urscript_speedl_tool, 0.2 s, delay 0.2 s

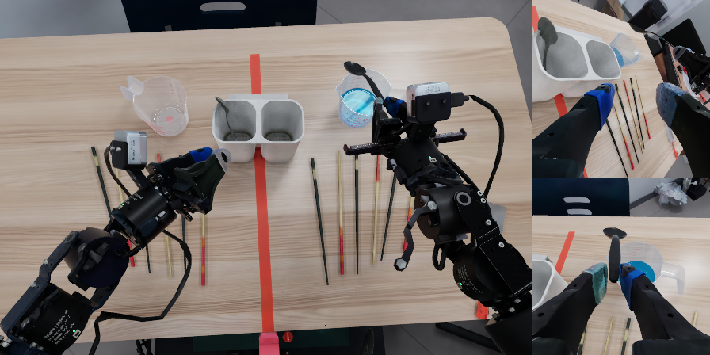R 174 550 274, -19 40 89, 98 8 17, 9. L -62 531 188, 66 24 71, 62 -71 -33, 35. Camera 754, 1 96 28, 100 -1 0

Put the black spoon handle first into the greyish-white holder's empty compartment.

speedl(in_tool([-0.013, -0.070, -0.026, 0.37, 0.58, 0.09]), a=5) # right
rq_move(255) # right
speedl(in_tool([0.033, 0.022, 0.051, 0.11, -0.02, -0.27]), a=5) # left
rq_move(153) # left
